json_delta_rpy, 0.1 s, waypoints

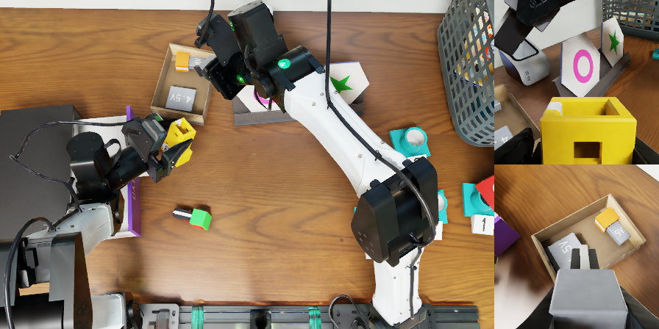R 462 87 207, 43 57 -70, 77 -64 -4, 33. L 347 154 154, 63 -75 -20, -77 -64 -3, 52. Camera 26 34 900, 33 -2 -94, 0 -100 2

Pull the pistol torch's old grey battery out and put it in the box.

{"right": {"position": {"x": 34.7, "y": 36.2, "z": -48.1}, "rotation": {"roll": -2.3, "pitch": -4.9, "yaw": 7.7}, "grip": 0.00}, "left": {"position": {"x": 9.1, "y": 1.6, "z": 18.2}, "rotation": {"roll": 0.0, "pitch": -3.0, "yaw": 0.0}, "grip": 0.12}}
